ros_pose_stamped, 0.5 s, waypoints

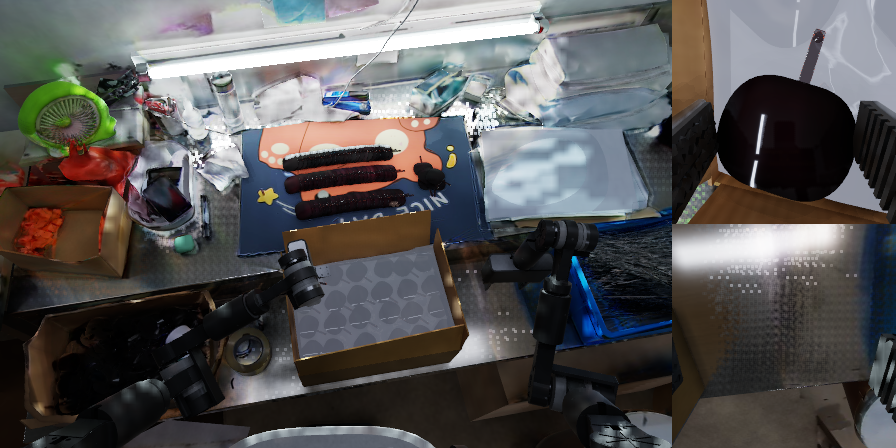R 476 -436 173, 0 0 -100, -1 -100 0, 80. L 498 55 182, 22 -6 -97, -96 -21 -21, 57. Camera 53 -19 1314, 47 0 -88, -2 -100 -2
right_pose: {position: {x: 0.4762, y: -0.4356, z: 0.1726}, orientation: {x: 1.000, y: -0.004, z: -0.001, w: 0.000}}
right_gripper: {position: 0.0800}
left_pose: {position: {x: 0.4978, y: 0.0548, z: 0.1819}, orientation: {x: -0.771, y: 0.626, z: -0.106, w: 0.048}}
left_gripper: {position: 0.0574}

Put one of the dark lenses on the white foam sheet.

left_gripper: {position: 0.0716}
